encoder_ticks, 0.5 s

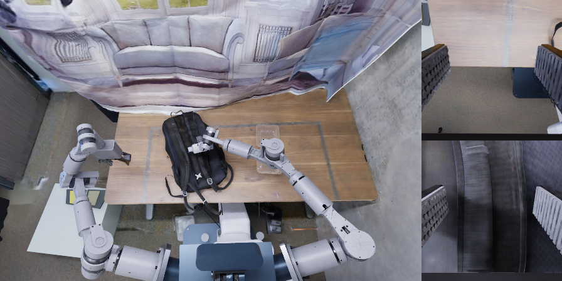R joints -2 108 10 -31 69 60 56, 547 98 88, 40 12 -91, 24 -97 -3, 68. L joints 26 57 -80 -104 -86 138 -68, 391 451 289, 0 0 -100, 0 -100 0, 67. Camera 6 36 1322, 42 0 -91, -3 -100 -1
2027,3280,2159,1695,2836,2734,2683,68,2348,2695,1137,859,1074,3620,1270,67

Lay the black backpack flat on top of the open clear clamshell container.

2020,3287,2159,1707,2833,2727,2682,70,2348,2695,1137,859,1074,3620,1270,70
